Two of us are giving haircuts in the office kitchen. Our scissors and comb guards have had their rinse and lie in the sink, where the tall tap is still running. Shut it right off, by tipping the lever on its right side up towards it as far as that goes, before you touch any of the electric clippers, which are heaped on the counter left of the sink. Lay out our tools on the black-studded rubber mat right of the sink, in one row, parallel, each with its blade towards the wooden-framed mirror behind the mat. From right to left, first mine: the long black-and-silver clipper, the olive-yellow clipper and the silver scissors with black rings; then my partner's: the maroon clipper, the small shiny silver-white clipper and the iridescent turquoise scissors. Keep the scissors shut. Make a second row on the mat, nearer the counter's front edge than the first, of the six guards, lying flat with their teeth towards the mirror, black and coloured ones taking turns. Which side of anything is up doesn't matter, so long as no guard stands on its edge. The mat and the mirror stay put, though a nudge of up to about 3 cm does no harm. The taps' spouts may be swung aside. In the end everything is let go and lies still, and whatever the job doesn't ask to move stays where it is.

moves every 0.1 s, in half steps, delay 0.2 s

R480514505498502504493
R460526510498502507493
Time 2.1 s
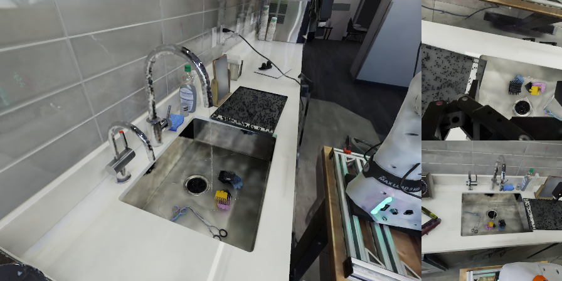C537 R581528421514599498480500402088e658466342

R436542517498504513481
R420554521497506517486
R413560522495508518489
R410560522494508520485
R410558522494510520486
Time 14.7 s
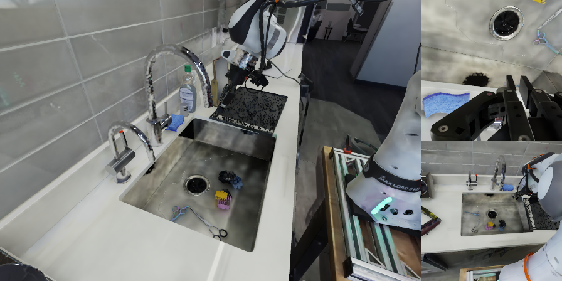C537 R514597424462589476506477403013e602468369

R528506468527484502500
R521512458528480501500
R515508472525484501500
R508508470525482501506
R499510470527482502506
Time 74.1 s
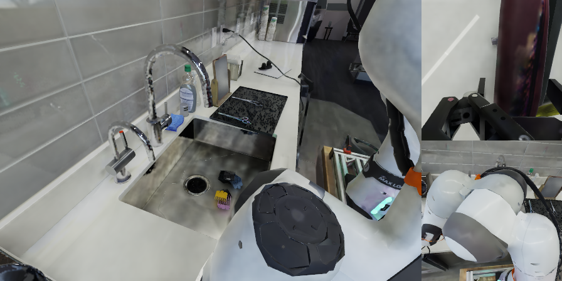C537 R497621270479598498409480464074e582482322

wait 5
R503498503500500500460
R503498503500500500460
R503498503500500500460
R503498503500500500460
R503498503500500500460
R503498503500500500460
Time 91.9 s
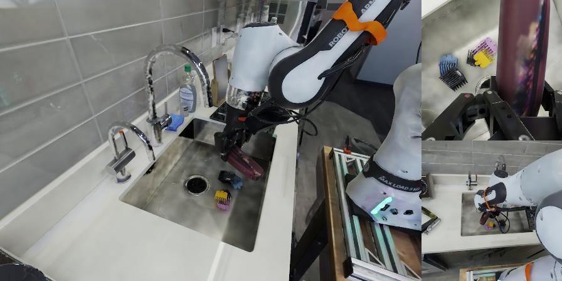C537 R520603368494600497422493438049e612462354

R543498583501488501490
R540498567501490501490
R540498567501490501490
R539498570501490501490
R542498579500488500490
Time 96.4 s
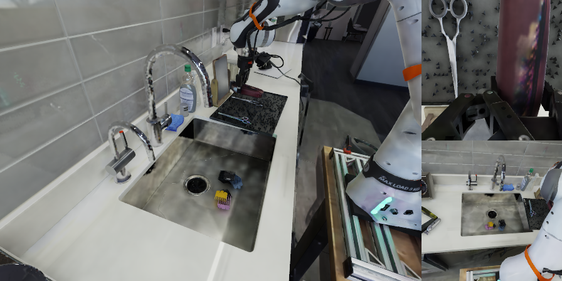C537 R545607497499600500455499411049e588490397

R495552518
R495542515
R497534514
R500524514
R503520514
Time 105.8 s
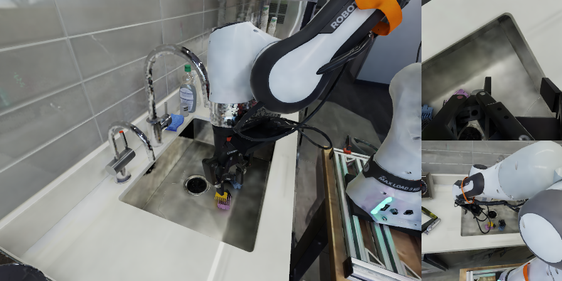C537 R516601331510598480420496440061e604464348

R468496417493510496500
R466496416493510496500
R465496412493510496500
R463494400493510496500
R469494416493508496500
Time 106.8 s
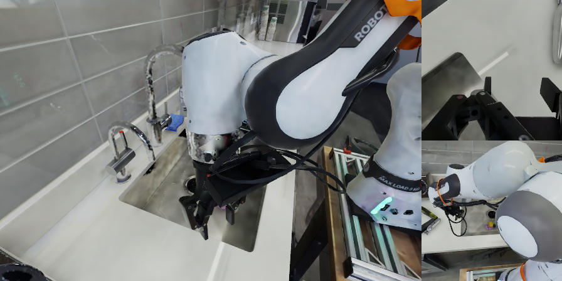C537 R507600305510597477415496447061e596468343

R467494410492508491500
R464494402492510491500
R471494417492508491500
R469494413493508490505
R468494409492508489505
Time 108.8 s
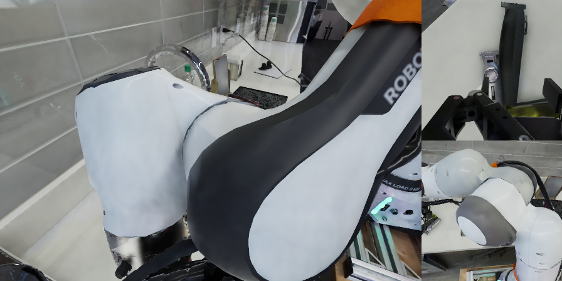C537 R492601266512595471409499458066e579482330

R500492486497502494500
R502490487497502494500
R502490487497502494500
R502490487
R502494490
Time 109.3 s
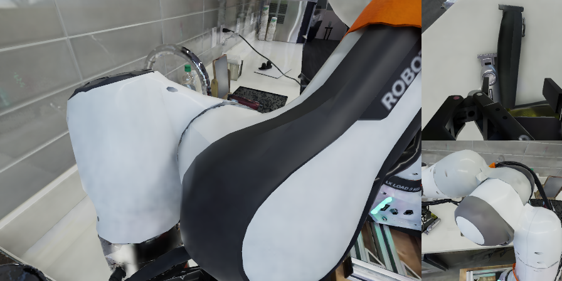C537 R491601264513595470409499459066e578482330

R500498494
hold
hold
hold
hold
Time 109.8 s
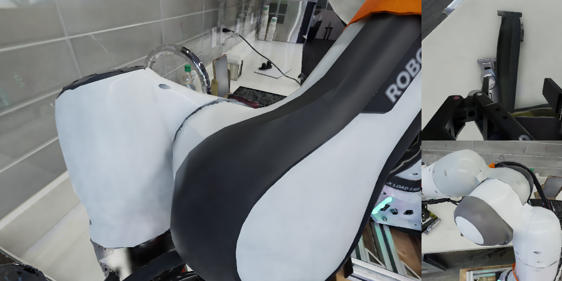C537 R491600263514594469409501459066e578483330

hold
hold
hold
R507522485
R512546469497500500500
R515570455
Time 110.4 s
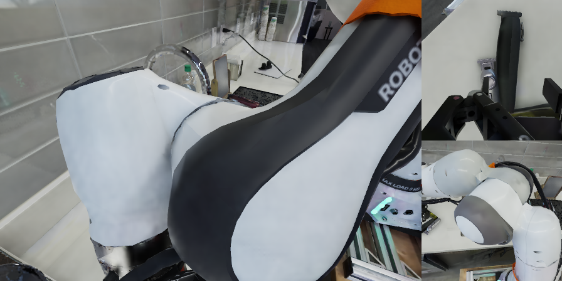C537 R491600263515594469409501460066e577483330

R512586449496502501500
R507572461
R504568466
R499562470
R498562469
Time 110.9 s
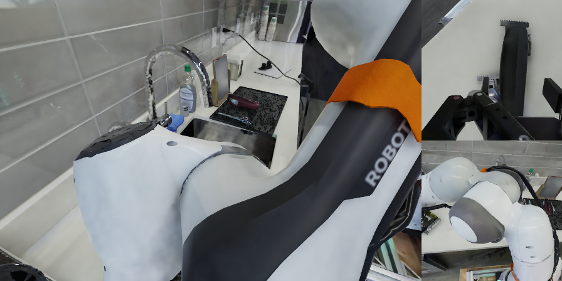C537 R495611256517593467408503460066e573488327

R498566469
R499564470
R498560474
R496548479
R493538481
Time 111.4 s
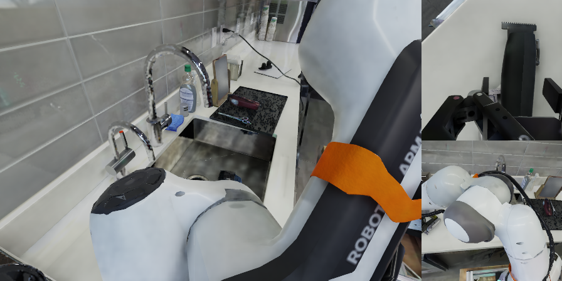C537 R497622252517593467408503460066e570493324

R492524486500500506500
R490514490500500506500
R493506493500500506460
R492504494501500507460
R493504496501500507460
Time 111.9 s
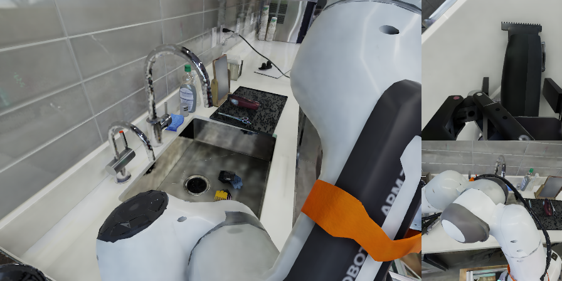C537 R497628250517593467408503461064e568497322

R497504497501500504460
R500506500501500504460
R498506504501500501460
R500504506501500501460
R501504507
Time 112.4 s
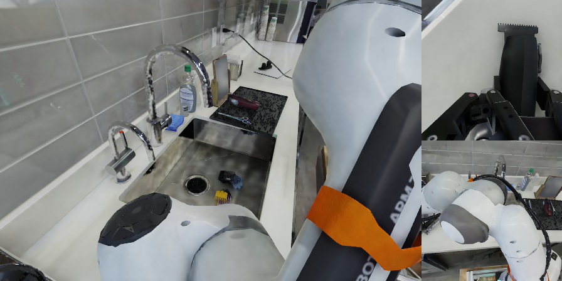C537 R496627248515593466408500461043e568497322

R501504507
R501504507
R501504507
R503480509
R501454510
R508422531503502500490
R516390551503506497490
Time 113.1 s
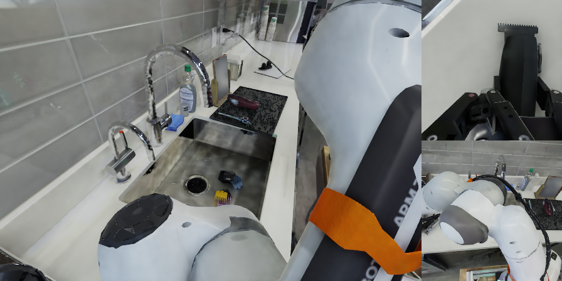C537 R496627248514593466408500461043e569496322

R527384571504510496490
R539386587504514493490
R547400596504516490490
R548422579504514490490
R549432580504514490490
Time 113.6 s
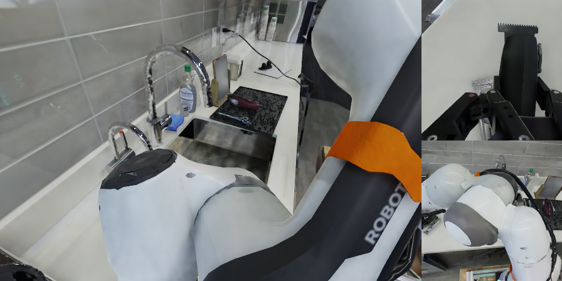C537 R495616257512594467406500465043e574489325

R549438580504514490490
R550436587504516490490
R545442573503514492490
R545444579503516492490
R546446583503516492490
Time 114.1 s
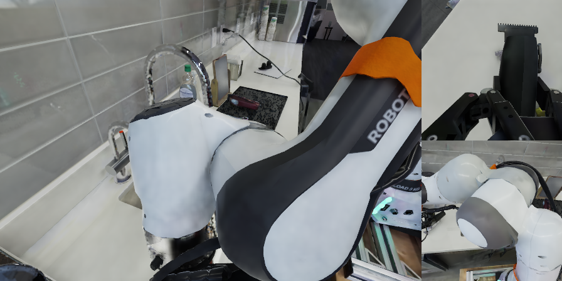C537 R499608273512594469404504473043e581479331

R549450592506518492490
R544454575504514493490
R545458576504514493490
R548462579503516492490
R549464589503518492490
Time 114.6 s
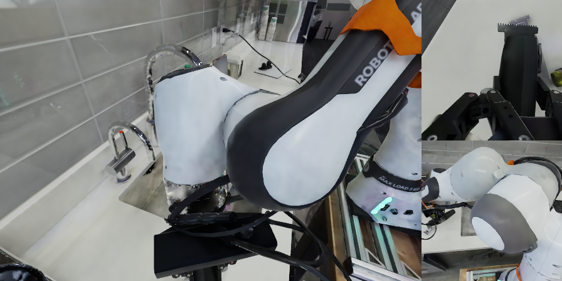C537 R503605286511595471402506481043e587474336

R542466573503514492490
R542466576503516494490
R542466576503516494490
R546466586504518493490
R539468570503514494490
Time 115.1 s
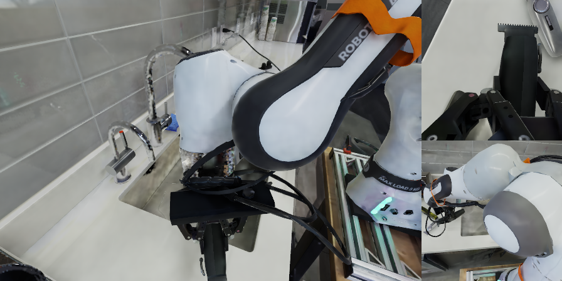C537 R507604300511595472401509490043e592470340

R539468573503514494490
R541468577504514493490
R545468587506516494490
R539468573506512494490
R541468577506514494490
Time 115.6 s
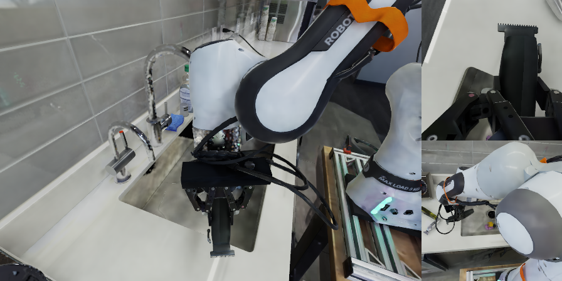C537 R511604314511596473401511500043e597468344

R542468579506514494490
R543470589506516494490
R539470573506512494490
R539470576506514494490
R541468577506514494490
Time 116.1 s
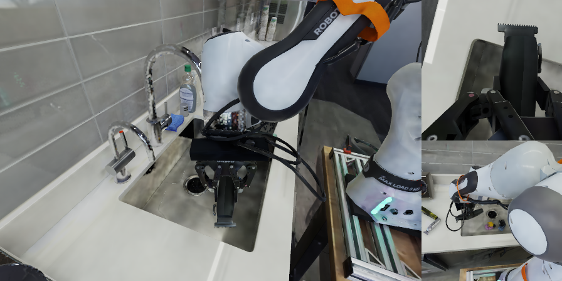C537 R515603329510596474401512510043e601466348

R542470587507516493490
R538470572504512493490
R538470574504512493490
R539470576506514494490
R541470586506516494490
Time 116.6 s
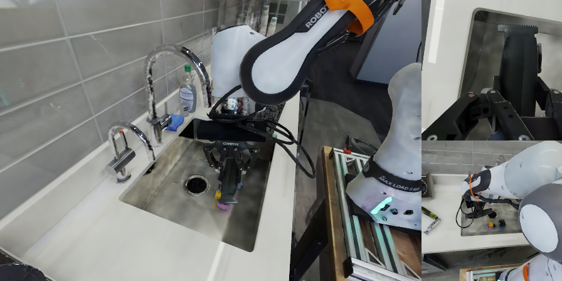C537 R518603344509596475403514519043e605464351

R537472570506512494490
R538470572506514494490
R538470574506514494490
R539472579506514494490
R537472570504512496490
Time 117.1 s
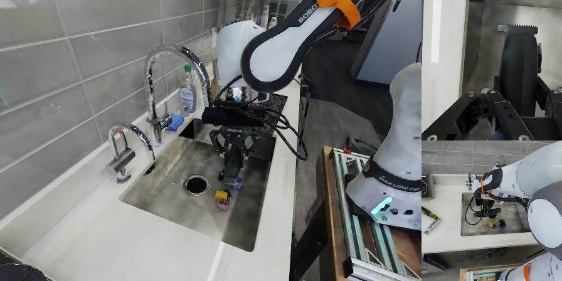C537 R522602358508597477405515527043e607464354

R534472562503512494490
R530472549503510494490
R529472542503508494490
R525474534504506496490
R523474530504506496490
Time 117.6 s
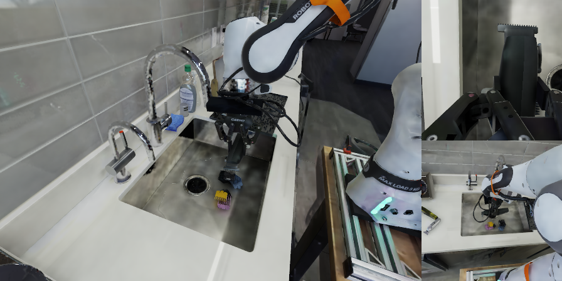C537 R526602370508597478408515535043e609463356

R522474526503504497490
R522474523502504496490
R521474522502504496490
R521474522502504496490
R519474520
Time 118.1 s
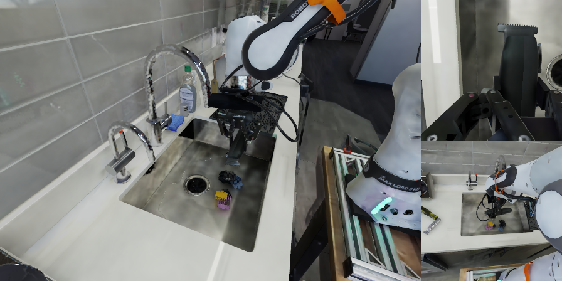C537 R527602375508597478409516538043e610463357

R518474516
R517474509
R515474505
R514472503
R514472503
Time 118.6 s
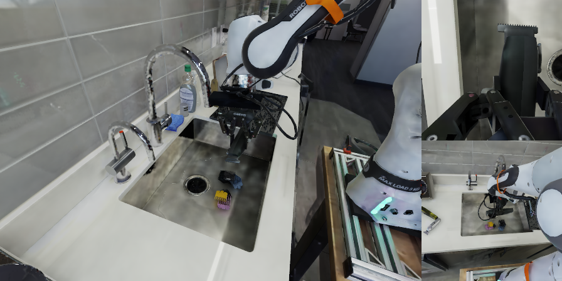C537 R528602377507597478410516540043e610463357

R514474503
R511476503
R507482502
R504490499
hold
R502506496
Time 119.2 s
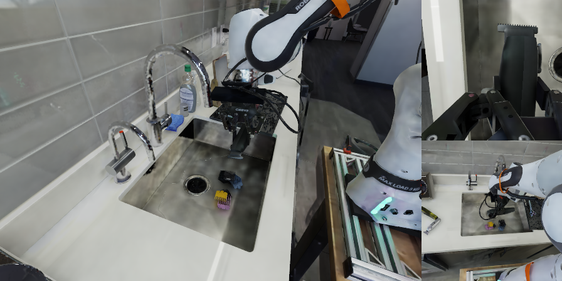C537 R530598378509597479410517540043e613462357

R500508497
R500506500
R497504503
R496504504
R496504504
